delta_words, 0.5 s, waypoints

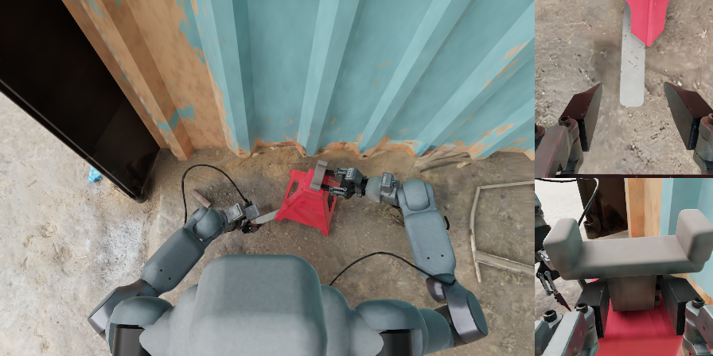R 152 1258 393, -89 35 29, 31 3 95, 39. L -37 1479 314, 50 83 23, 42 1 -91, 51. Camera 1537, 0 95 30, 100 0 0

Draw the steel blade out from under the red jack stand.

R left 3 up 20 away 8 tipaway 2 tipleft 1 close 39 L right 14 down 13 away 6 tipnear 1 cw 3 tipleft 1 open 1
